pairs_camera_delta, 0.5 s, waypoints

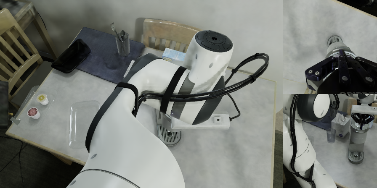R 135 79 672, 1 53 85, -100 -2 3, 0. Camera 946, 0 -51 -86

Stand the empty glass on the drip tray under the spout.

position x=-40 y=-51 z=-10 rotation rx=+1.6 ry=+11.0 rz=+2.9 grip=+40
